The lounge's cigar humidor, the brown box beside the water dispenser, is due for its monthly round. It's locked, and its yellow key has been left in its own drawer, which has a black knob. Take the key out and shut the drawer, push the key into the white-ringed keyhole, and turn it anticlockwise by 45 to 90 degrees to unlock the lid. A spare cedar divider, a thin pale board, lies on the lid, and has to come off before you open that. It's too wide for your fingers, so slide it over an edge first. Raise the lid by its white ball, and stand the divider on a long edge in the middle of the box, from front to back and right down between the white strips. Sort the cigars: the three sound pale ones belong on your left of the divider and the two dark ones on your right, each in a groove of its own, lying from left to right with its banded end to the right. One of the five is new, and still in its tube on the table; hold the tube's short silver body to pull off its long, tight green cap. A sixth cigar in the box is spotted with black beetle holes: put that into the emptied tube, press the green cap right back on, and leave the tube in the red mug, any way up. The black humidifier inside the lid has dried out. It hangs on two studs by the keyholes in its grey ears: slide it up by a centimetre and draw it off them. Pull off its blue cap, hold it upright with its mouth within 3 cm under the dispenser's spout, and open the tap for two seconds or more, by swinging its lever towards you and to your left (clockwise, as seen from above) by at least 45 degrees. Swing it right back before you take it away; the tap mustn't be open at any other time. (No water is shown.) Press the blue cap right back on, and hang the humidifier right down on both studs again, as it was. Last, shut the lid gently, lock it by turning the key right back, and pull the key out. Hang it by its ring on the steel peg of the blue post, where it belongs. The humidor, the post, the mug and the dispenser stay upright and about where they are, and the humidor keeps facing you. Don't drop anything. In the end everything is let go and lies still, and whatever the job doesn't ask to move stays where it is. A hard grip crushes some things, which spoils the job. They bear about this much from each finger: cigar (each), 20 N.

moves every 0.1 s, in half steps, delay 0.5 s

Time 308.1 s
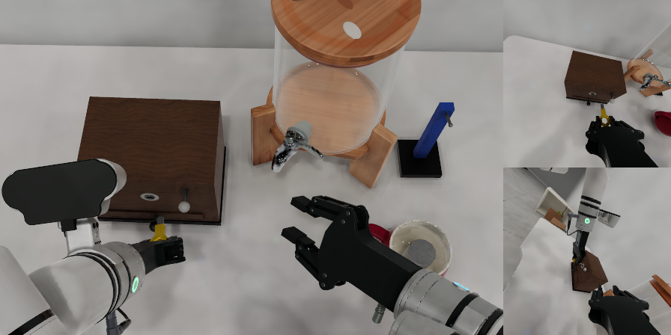C564 R512641307433538564525430567030e616590237 L475662305516589543597477511026e424614245

L531470493483488470490
L535474498482488468490
L534476503482488466490
L532480510482488466490e486496496
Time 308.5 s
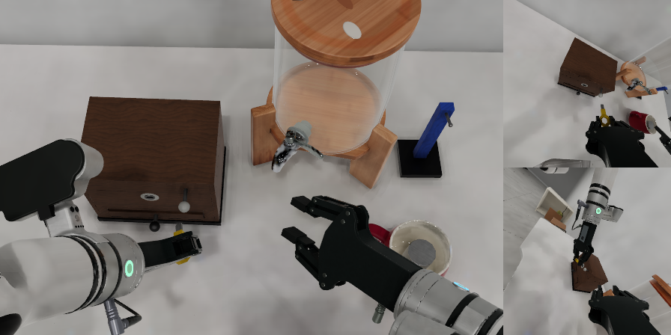C564 R512641307433538564525430567030e616590237 L484654301535588533586456526026e425614247

L533482513482490466490e484494496
L526484519482490468490
L528484519484490467490
L532482516484488465490
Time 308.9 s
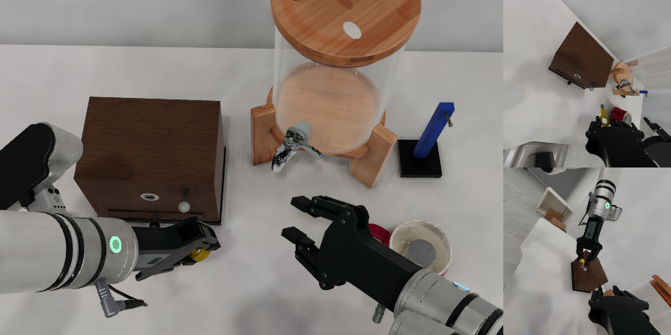C564 R512641307433538564525430567030e616590237 L489649301549583527574444538026e424614247

L532482516482490468490
L520490511490494480490e489496499
L517490510493494483490e485496498
L513490511491494482490
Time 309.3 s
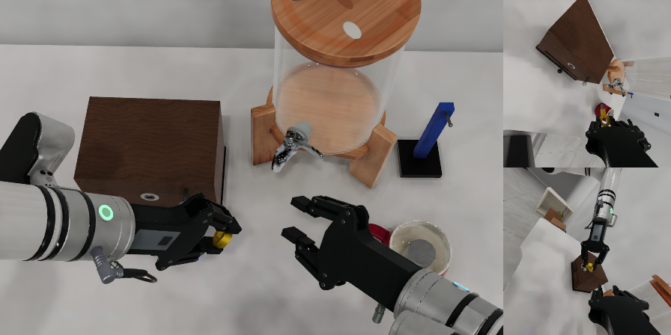C564 R512641307433538564525430567030e616590237 L496645304566572521556434550026e424614246

L512492511491494482490
L513490509494496485490
L512492507494496485490
L513492509494496485490e491498498
